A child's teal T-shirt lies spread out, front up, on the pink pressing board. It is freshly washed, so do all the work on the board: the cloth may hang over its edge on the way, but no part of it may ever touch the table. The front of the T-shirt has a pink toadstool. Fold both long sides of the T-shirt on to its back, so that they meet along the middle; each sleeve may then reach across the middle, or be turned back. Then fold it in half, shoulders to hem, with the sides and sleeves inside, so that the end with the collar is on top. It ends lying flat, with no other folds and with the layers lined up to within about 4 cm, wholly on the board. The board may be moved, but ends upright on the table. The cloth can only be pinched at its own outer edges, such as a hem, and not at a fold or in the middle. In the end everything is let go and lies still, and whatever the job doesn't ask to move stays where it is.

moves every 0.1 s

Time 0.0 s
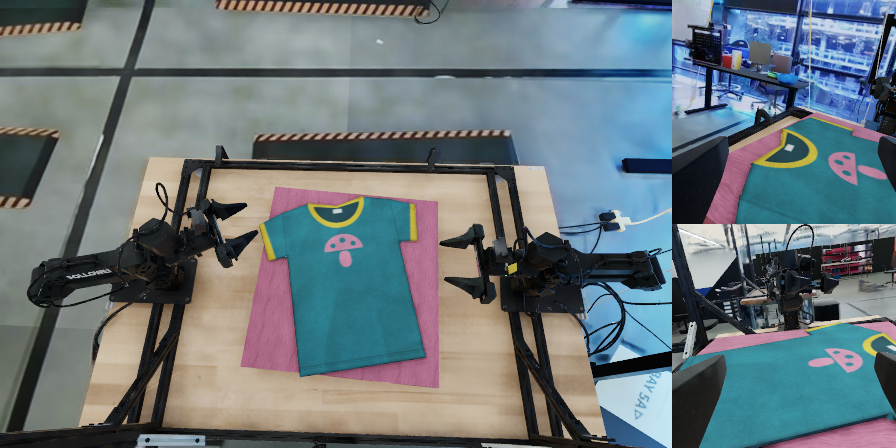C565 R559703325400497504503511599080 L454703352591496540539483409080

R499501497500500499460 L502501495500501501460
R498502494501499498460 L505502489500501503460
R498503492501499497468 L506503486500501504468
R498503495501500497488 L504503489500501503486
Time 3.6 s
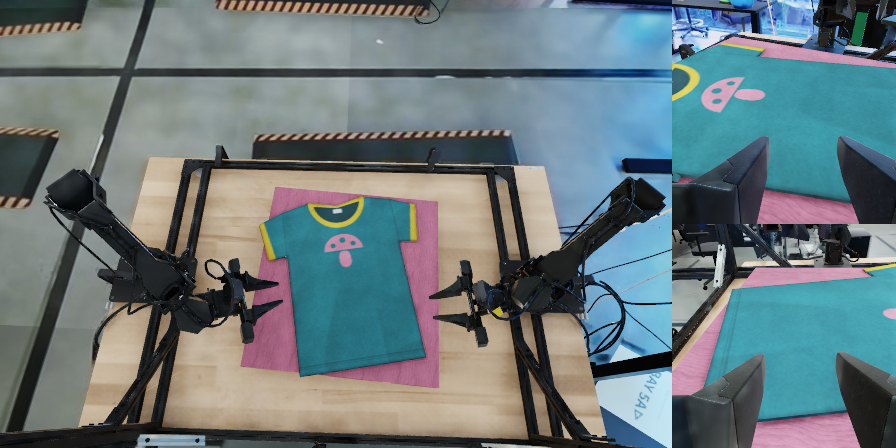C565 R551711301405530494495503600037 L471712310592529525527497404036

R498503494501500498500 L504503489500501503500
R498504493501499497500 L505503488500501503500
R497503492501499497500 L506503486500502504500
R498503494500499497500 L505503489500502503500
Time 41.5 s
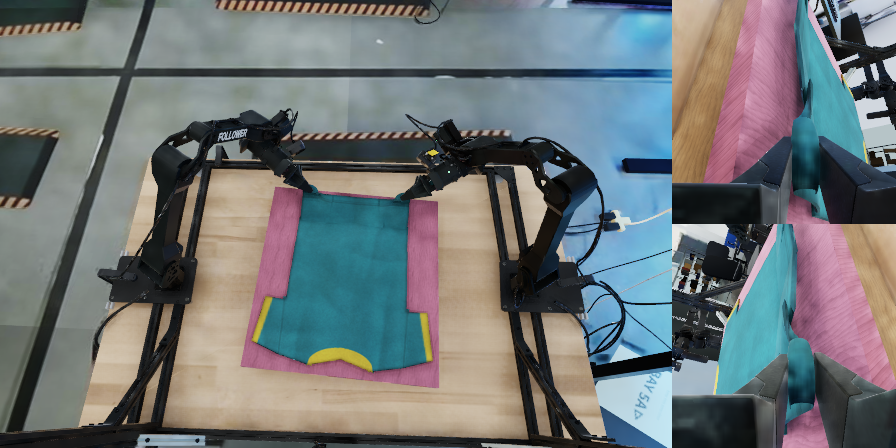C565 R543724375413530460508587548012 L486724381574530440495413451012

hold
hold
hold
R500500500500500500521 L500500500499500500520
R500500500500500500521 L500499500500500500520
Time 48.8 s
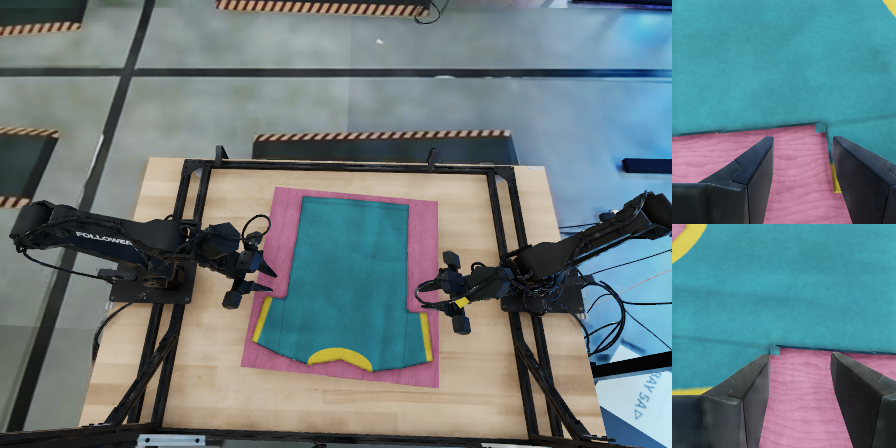C565 R549721308424565498501503600031 L465722318572566480476497403031

R499501493 L500500494
R499500495 L500500495
R499500496 L500500496
R499501495 L500501496
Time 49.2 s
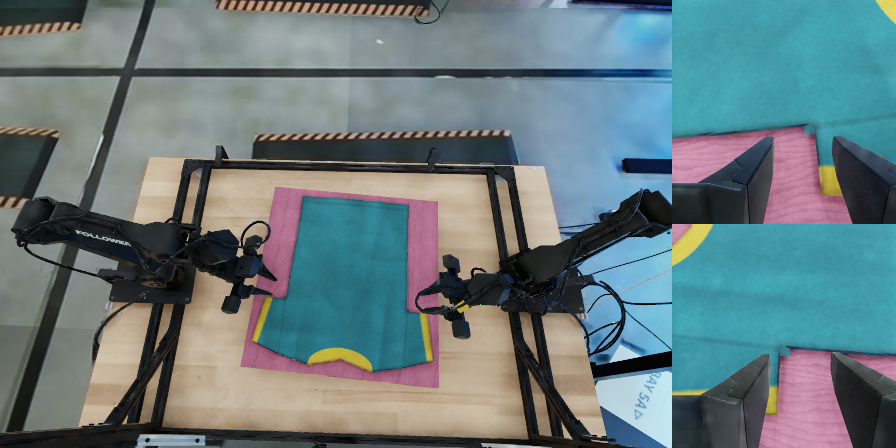C565 R549722306424565499500502600031 L465722316572566481476498403031

R499501495501500500500 L500500496501500500500
R499500495 L499500496
R499500495 L500500496
R500500496 L500501496501500500500
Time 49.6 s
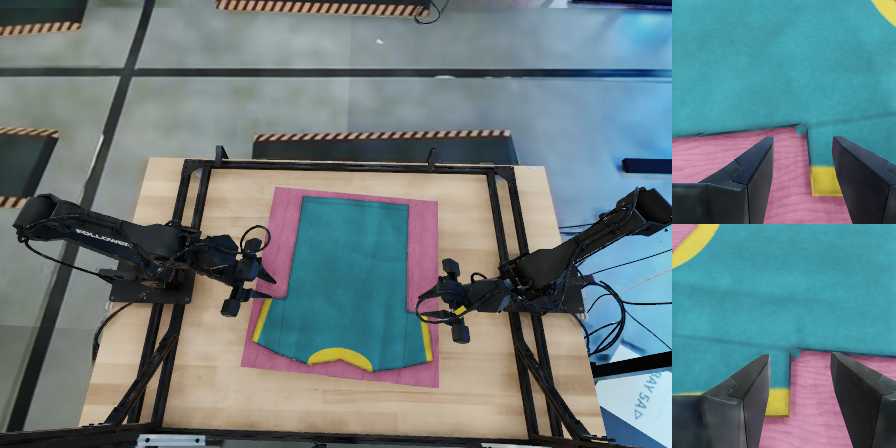C565 R548722304424565499500501600031 L465722315572567481476499403031

R500501496501501500500 L500501495
R499500495 L499501496
R499501495 L500501496501499500500
R499501496501500500500 L500500495
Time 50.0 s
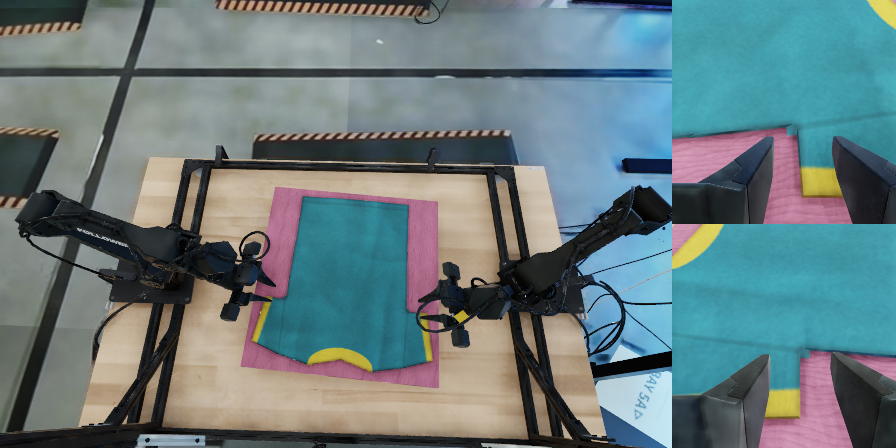C565 R548722302424565501501500600031 L465723313572567483476501403031

R500501496 L500500496
R500500498
hold
hold
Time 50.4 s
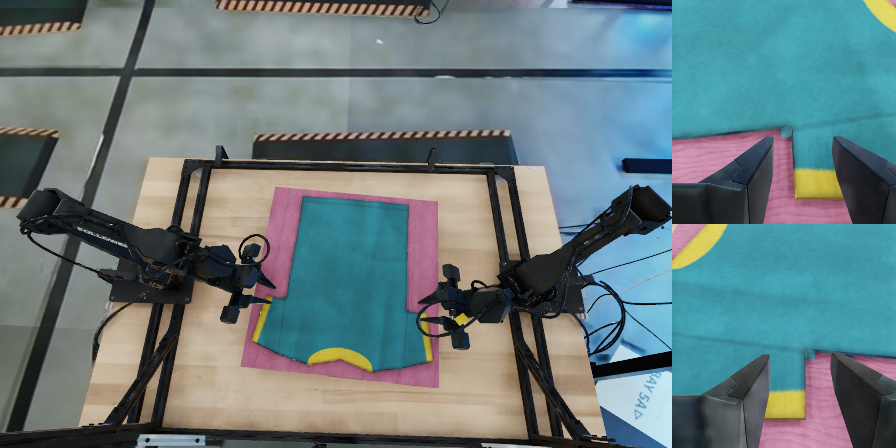C565 R548722301424565501501499600031 L464723312573567483476501403031

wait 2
R500503500 L500503500
R501506500500499500500 L500506499500501500500
R502508500 L500507500
R501507500 L500506500
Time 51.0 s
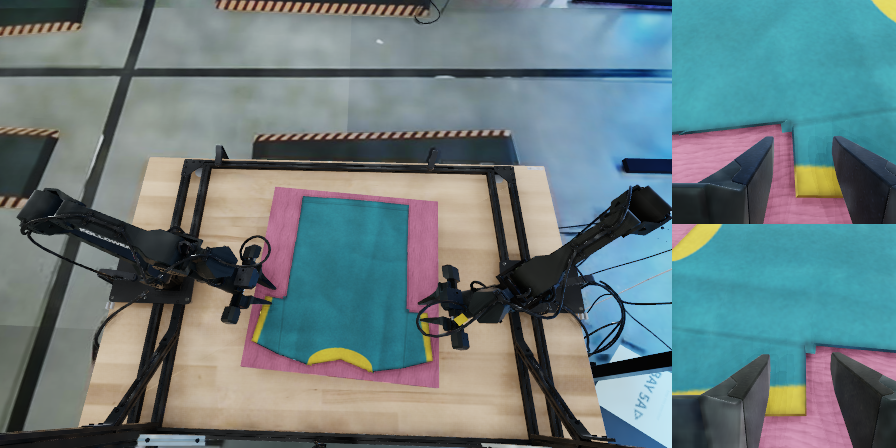C565 R548724301424565500500500600031 L464725312572567483476501403031

R501505500500499500500 L500505499
R501505500 L500505500
R501504500 L500504500
R500504500500499500500 L500504500
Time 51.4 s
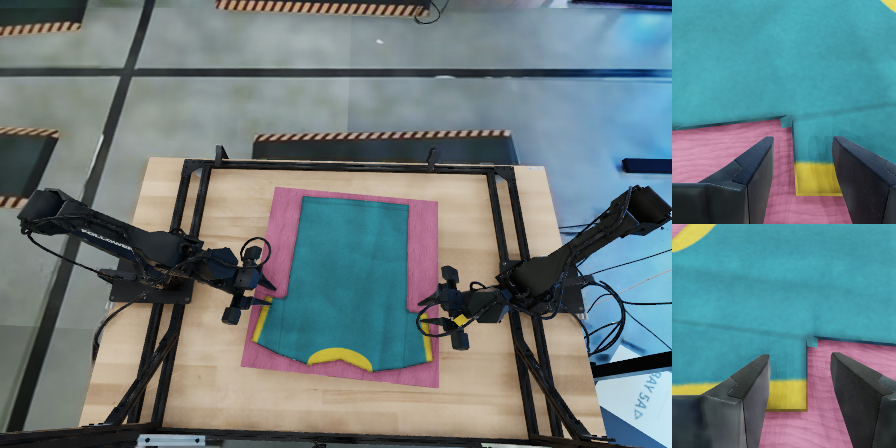C565 R549726301424565500499500600031 L464727312572567483476501403031

R500505500 L500505500
R500506500 L501505500
R500506500 L501505500
R500505500 L500505500500501500500
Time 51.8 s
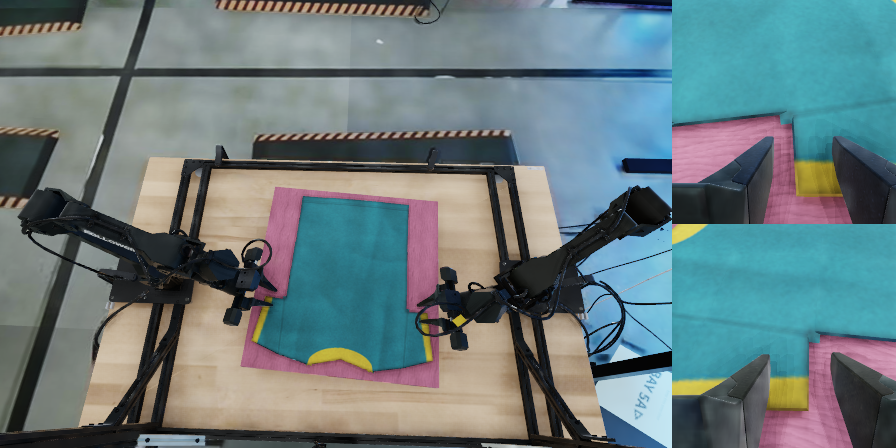C565 R548728301424565499498500600031 L465728312572567482476501403031

R500505500 L500505499
R501505500500499500500 L500505500
R501506500 L500504500
R500504500 L500503500
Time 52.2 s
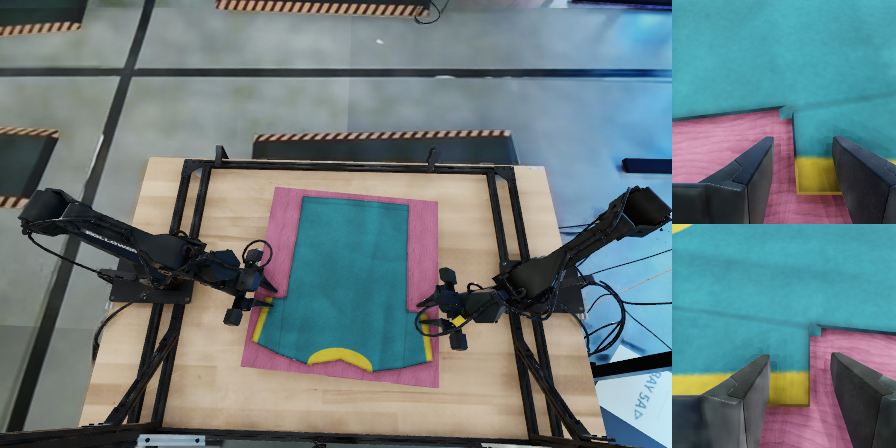C565 R549730301424565498498500600031 L465730312572567482475501403031

R500501500500499500469 L500502500501500500469
R500501500500500500469 L500501500501500500469
R500500500500500500481 L499501500500500500480
R501501500500500500489 L499501499500501500488
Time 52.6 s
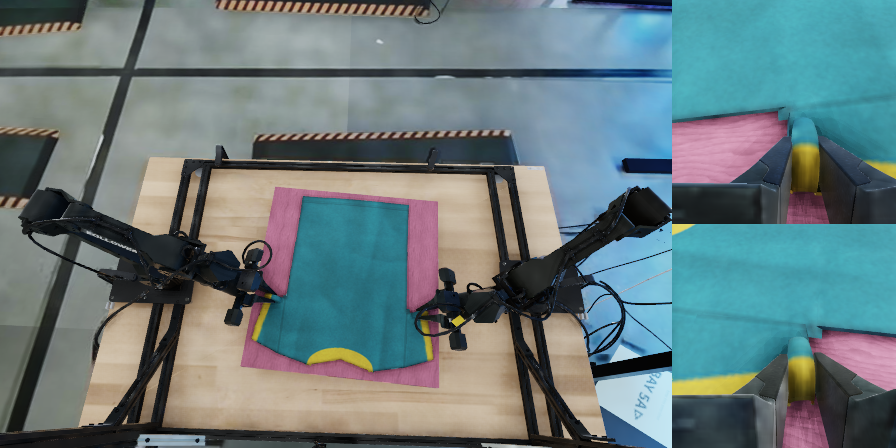C565 R548730301424565498497500600012 L465730312573566483476501403012

R501500500500500500489 L499501500500501500488
R501500500500500500489 L499501500500500500488
hold
hold
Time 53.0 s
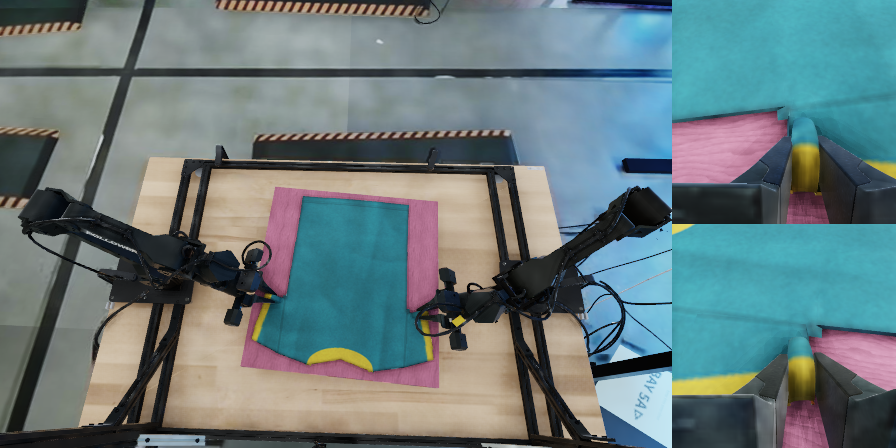C565 R548730301424565498497500600012 L465730312573566482475502403012

hold
hold
hold
R500494500 L500494500
R500488500 L500489500
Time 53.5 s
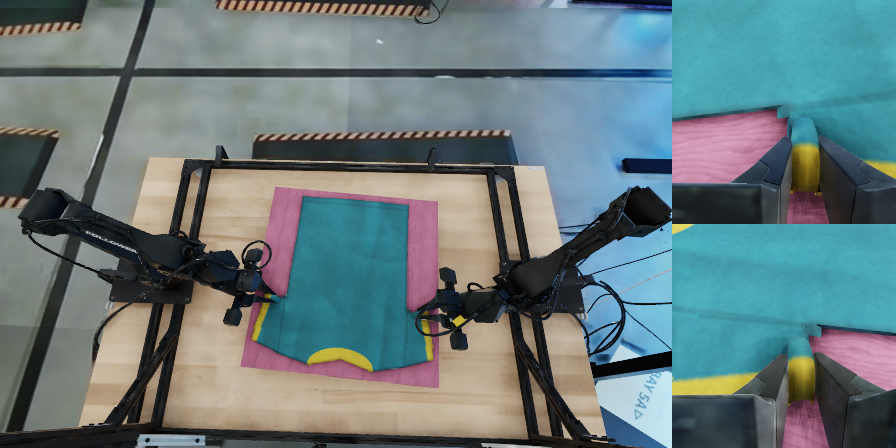C565 R549729302424566498497499600012 L464730312572567482475502403012

R500487500 L500487500
R499487500 L501484500
R499486500 L502483500
R499486499 L502485500
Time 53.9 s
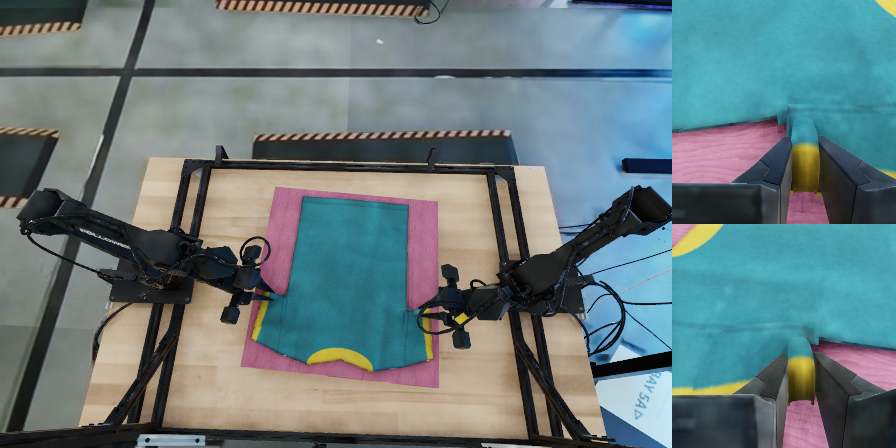C565 R549724301425566498497500600012 L464725312572567482475501403012

R499486500 L502485499
R499485500 L502483499
R499486500 L502484500
R498486500 L503485500
